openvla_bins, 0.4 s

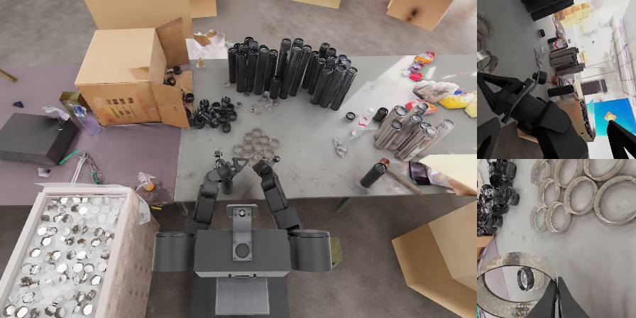R 100 35 1368, -32 -27 91, 57 71 41, 2. L 20 23 1180, 83 -37 41, 31 -31 -90, 99. Camera 1311, 0 -52 -85

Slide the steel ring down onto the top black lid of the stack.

118 129 77 222 111 98 0 129 128 128 128 127 129 255
